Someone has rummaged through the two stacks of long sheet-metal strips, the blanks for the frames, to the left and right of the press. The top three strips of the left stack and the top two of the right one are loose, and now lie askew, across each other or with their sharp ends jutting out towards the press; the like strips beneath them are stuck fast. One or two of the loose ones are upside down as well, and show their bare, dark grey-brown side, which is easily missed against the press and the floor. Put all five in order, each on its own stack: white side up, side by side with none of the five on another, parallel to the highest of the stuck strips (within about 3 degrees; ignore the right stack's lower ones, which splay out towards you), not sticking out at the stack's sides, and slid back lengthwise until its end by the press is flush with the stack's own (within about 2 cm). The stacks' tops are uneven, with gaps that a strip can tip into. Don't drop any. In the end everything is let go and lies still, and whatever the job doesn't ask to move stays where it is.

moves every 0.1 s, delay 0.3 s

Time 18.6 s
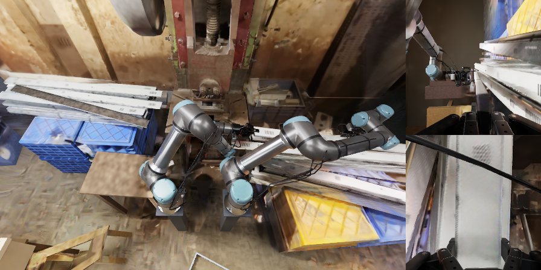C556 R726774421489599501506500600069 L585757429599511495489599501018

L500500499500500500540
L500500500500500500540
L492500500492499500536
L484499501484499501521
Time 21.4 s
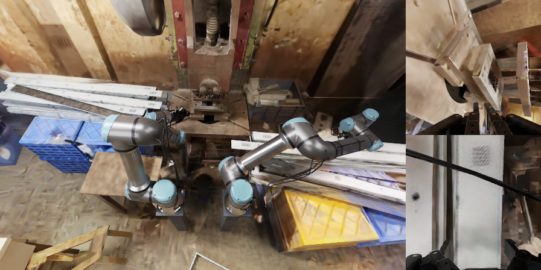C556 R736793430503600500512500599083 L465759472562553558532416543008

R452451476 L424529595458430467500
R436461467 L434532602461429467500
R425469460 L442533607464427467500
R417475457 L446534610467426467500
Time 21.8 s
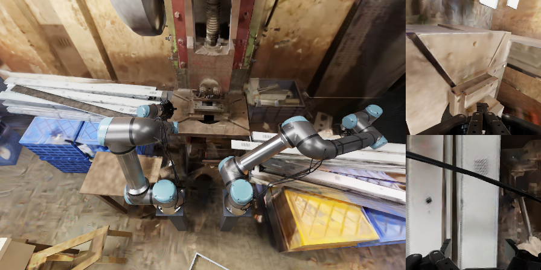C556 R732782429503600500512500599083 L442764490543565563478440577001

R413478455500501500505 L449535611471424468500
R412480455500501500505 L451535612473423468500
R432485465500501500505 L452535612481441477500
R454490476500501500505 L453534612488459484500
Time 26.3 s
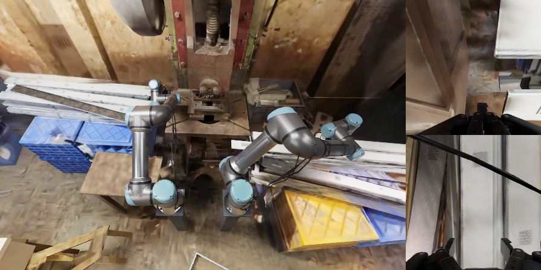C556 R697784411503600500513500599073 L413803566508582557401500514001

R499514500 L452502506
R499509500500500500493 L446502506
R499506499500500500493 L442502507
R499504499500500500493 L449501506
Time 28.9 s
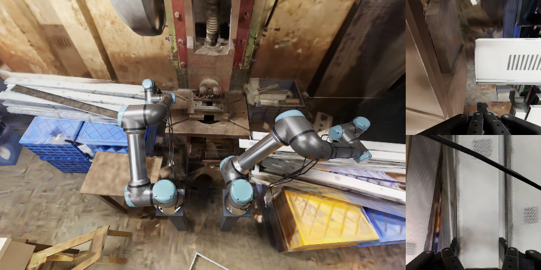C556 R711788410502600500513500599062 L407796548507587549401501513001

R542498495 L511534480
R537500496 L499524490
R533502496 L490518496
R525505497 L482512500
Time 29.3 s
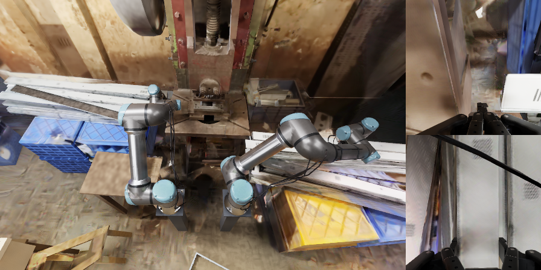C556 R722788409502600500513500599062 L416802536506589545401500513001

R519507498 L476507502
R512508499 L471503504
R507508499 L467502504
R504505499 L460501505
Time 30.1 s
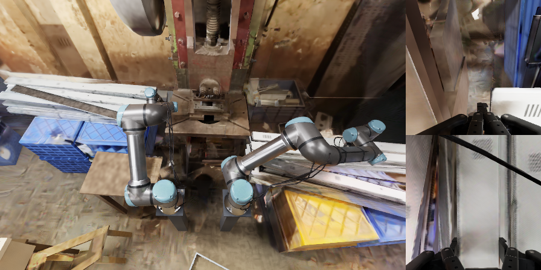C556 R732792408502600500513500599062 L406807535506589545401500513000

R502497500 L445501507
R502497500 L453500506
R501497500 L460499505
R501498500 L473499503
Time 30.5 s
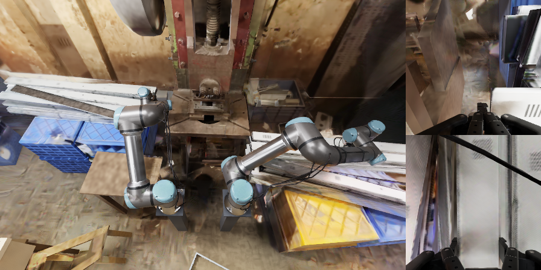C556 R732792408502600500513500599062 L393807537506589545401500513000

L483499501
L491500500
L495500500
L497501500
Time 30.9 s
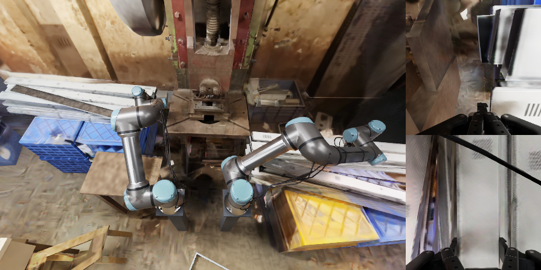C556 R732792408503600500513499599062 L385807538506589545401500513000

hold
hold
hold
hold
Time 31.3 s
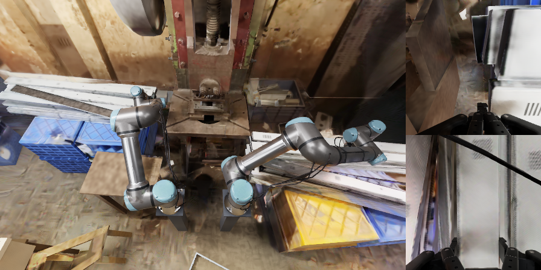C556 R732792408503600500513499599062 L383807538506589545401500513000

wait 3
R499501500 L509481498499501500517
R499503500 L517463496499502501517
R499503500500500500514 L508457485497514504528
R500503500500500500510 L497455476495526508528
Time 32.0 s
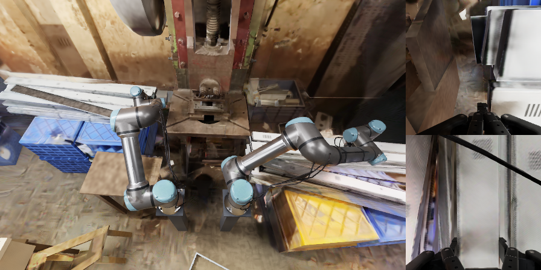C556 R732792408503600500513499599062 L383807538506589545401500513000

R500499500500500500510 L481465466493536512526
R500495500500500500510 L468474460491543514519
R498474500500500500508 L461479458491547515519
R495453500 L457482456490549516516
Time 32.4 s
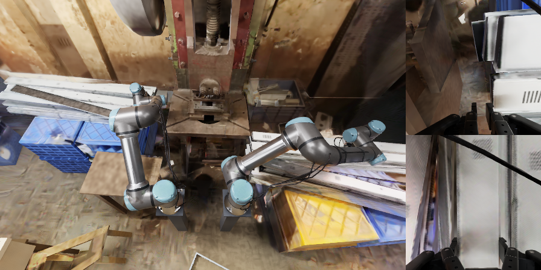C556 R732792408503600500513499599065 L384798534508591541404497527025

R482436504 L456484456490550516518
R469426508 L455485455490550516515
R442434518502498500500 L454486455490550516518
R418445527505497499500 L453486455490550516516
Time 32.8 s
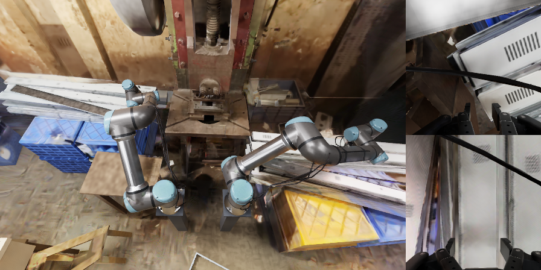C556 R731785408503600500513499599072 L375794524510595529422489562042

R397459535508495499495 L453486455490550517518
R384469540510494498495 L453486455490550517516
R376476543511492498492 L453486456490550517518
R372479544512491498492 L453486456490550517515
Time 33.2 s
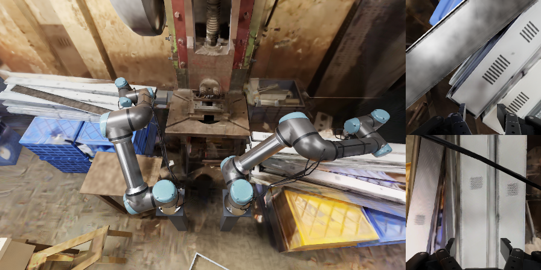C556 R720771411503600502512498599072 L365792515507598519451487586055

R370481545514490499495 L453486456490550516517
R370481545515490499495 L453486455489550516515
R369482545516489500495 L464489466492538512510
R369482545517489501500 L475491476494526509508
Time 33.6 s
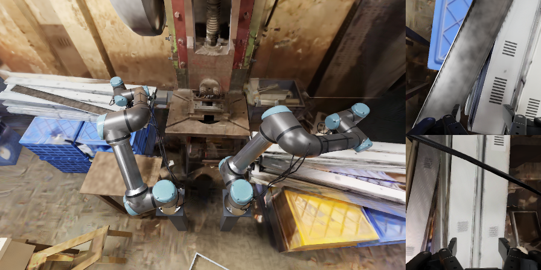C556 R691763421504599511506489599066 L354790504499600509493491599070

R369482545518488502494 L486494486497515505500
R369482544518487502495 L493495493499507503500
R401486533514490502500 L497496497500503501500
R432491522510493502500 L499496499
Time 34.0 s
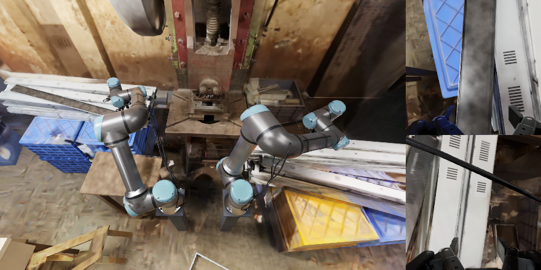C556 R656757434503596526496474596060 L344787495490599503528500596083

R461496512505496501500 L499497500
R480499506503498501500 L500498500
R491500503
R496501502
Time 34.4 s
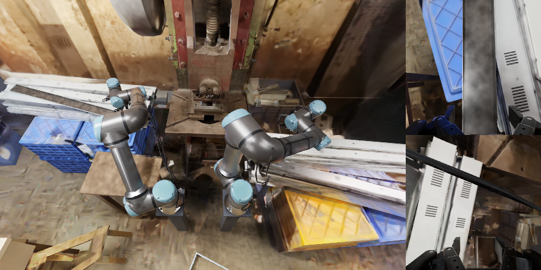C556 R634754441499593537489463592057 L343787494489599504531500595083

R498501501
hold
hold
hold
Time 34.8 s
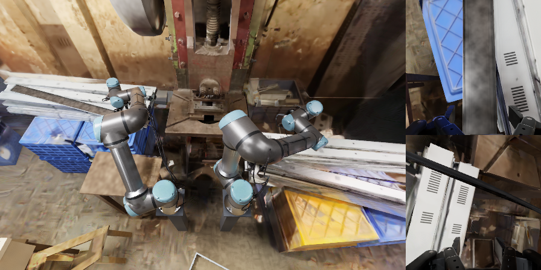C556 R631754442498592538488462592057 L343786494489599504531500595083

hold
R470496510504496501500 L501511500
R439492520509493502500 L501521500
R408488528514489504500 L501537500
R388486532518486505500 L502551500
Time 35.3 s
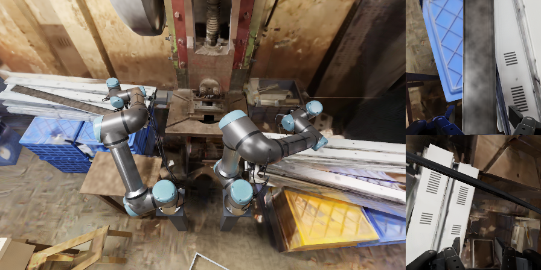C556 R631754442498592538488462592057 L343786494489599504531500595083

R377486532520484506495 L501552500
R371487531521483507495 L501549500
R368489528521482509494 L501539500
R367491525521482510490 L501529500
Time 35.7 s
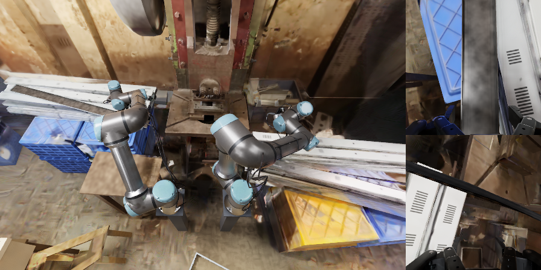C556 R609751449491587549481451585057 L343795494489599504531499595083

R366494521520481511500 L501520500
R366495518520480511500 L501513500
R366497515519480512500 L501508499
R366499512519479512500 L501505499
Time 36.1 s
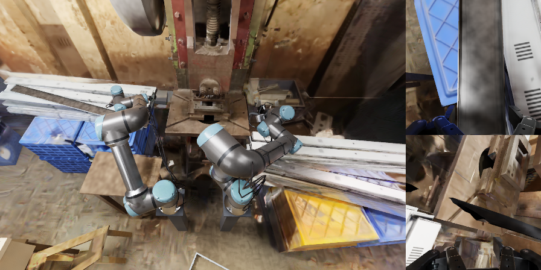C556 R578749457477576561474435571052 L343803494489599504531499595083

R367501508518479513500 L501504499
R367503505517478514500 L501503500
R367505503516478514500 L501502500499499500460
R367506501515478514500 L500501500499499500460
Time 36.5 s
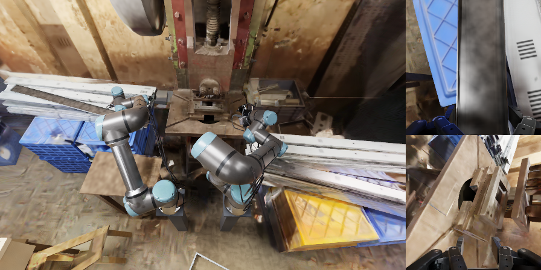C556 R550748461462564566470424557047 L343804494489599504531500595083

R399504499511483511500 L500500500499499500460
R430503498507488508500
R460502497504493505500 L500499500500500500460
R480501498502496502500 L500499500500500500460
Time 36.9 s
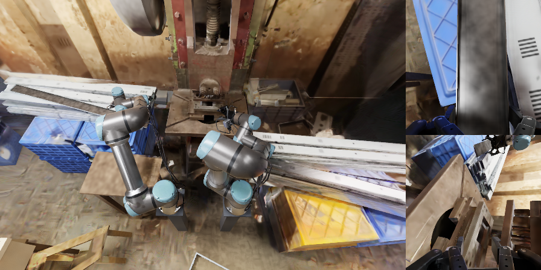C556 R514750463442548565471412538047 L344805494489599503530500595074

R491501499 L500499500501500500460
R496501499
hold
hold
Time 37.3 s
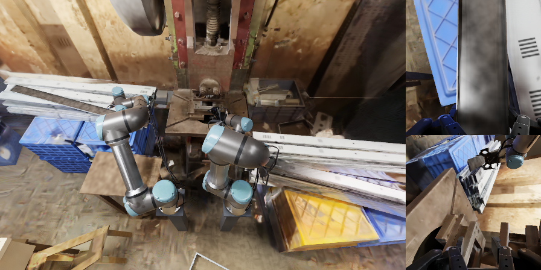C556 R505750462436544563472410534047 L344805494489599503530501595074

hold
hold
hold
R470501501503495503500 L499496498
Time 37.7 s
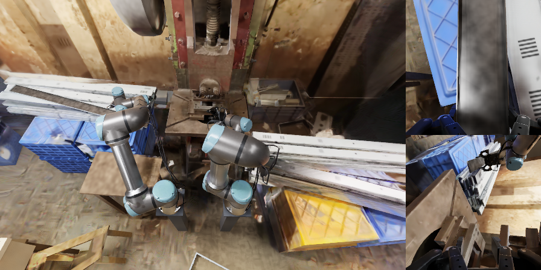C556 R504750462435543563472410533047 L344805494489599503530500595074

R438502502506490507500 L498493496
R408504502508485510500 L495490491
R387505502510482512500 L493488487499500499490
R377507500510480512500 L490487482
R373509499510479512500 L488486478
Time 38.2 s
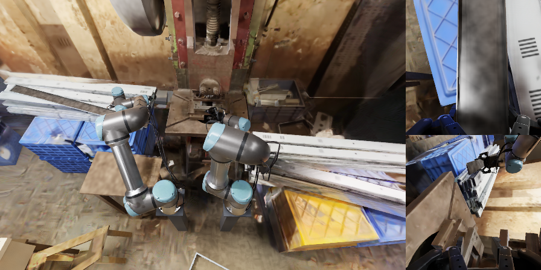C556 R496751462431540561473408530047 L344805494489599504530500595074

R373511498509479512500 L488481477499499498490
R374512498508480512500 L488476477499499497490
R377514498508481511500 L490467480499499496490
R379516497507481510500 L492460483499500496490
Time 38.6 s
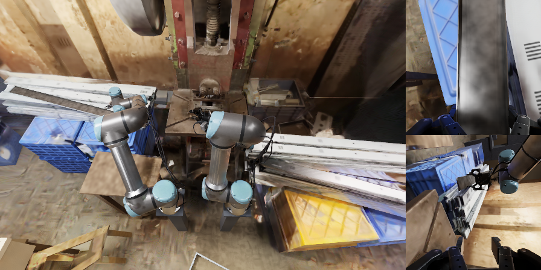C556 R467752463419528551478404518047 L341802489490599503530500595074

R382518497506482509500 L495453488498500495490
R385520497506483509500 L496448492498500495490
R386521498504488507500 L498446494498500495490
R388522498503492505500 L498446495499500495490
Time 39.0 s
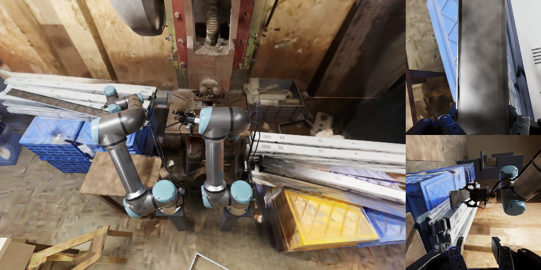C556 R438755463410517539485402508047 L339794484493600502530500596074

R400519502502495503500 L499453496499500496490
R413515505 L499459497499500497490
R439510505 L499471498
R461506504 L499481499
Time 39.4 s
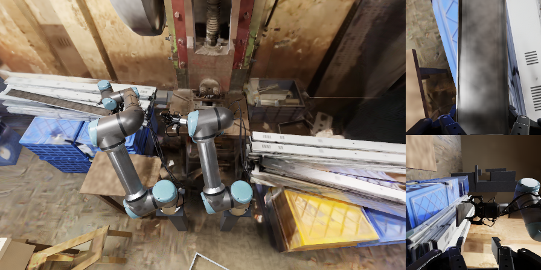C556 R411760464405511530489401504047 L339782483498600500530500595074

R478504502 L499489500
R489502501 L499494500
R495501500 L499497500
hold
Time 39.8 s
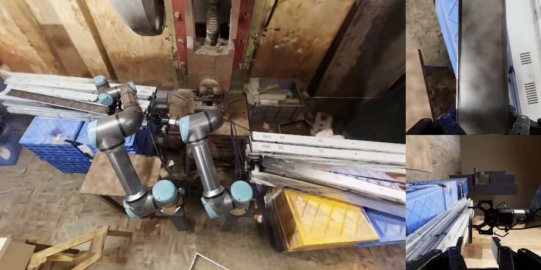C556 R398762465405510529490401503047 L339776482499600500530501595074

R503500500
R504500500
R504500500
R504500500
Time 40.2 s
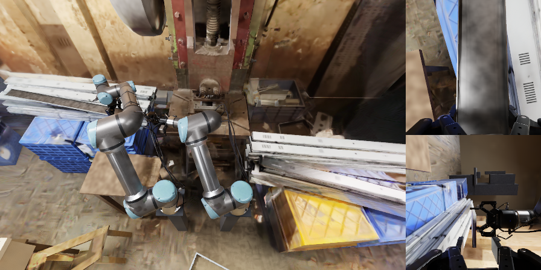C556 R395763465405510529490401503047 L339774482499600500530501595074

R503499500
R502498500
R500498500
R499498500
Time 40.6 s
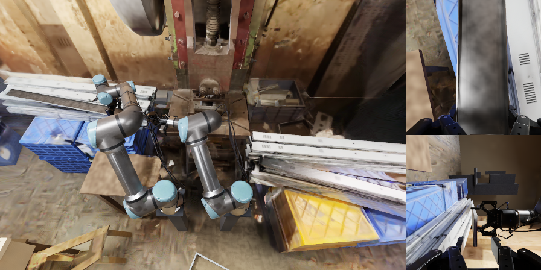C556 R396763465405510529490401503047 L339774482499600500530500595074

hold
hold
hold
R477504504499501499494
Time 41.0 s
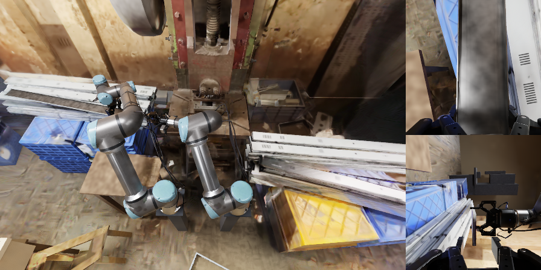C556 R396763465405510529490401503047 L338774482499600500530500595074

R455509508499502499494
R443512512499502499485
R437514515499501499485
R445512514499501499482
R455510512499500500483
R469507509499500500490
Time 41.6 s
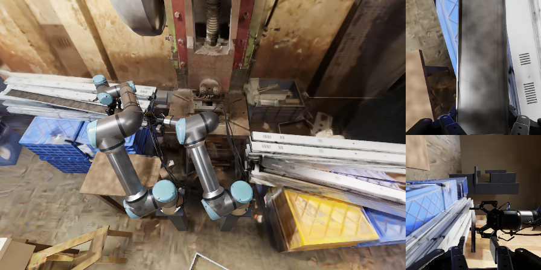C556 R386764467405511530490401503041 L339774482499600500530501595074

R480506506499500500492
R488505503499500500475
R494505502500500500476
R497504501500500500476
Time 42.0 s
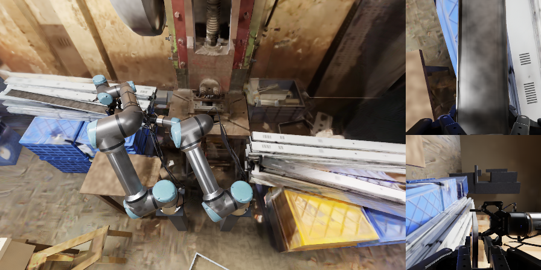C556 R376765470405511530490401503024 L339774482499600500530501595074

R499504500
R499501500500500500490
R500501499500500500490
R500501499500500500490
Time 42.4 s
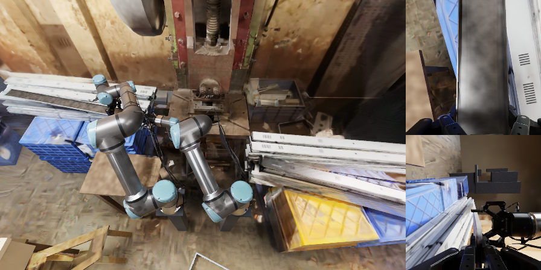C556 R374766470405511531489401504009 L338774483499600500530500596074

L501501499
L501501499
L501501499
L501501499
L501501499500500499514
L501501499500500499513
L501501499500500499513
L501502499500500499513
L501502499500500499512
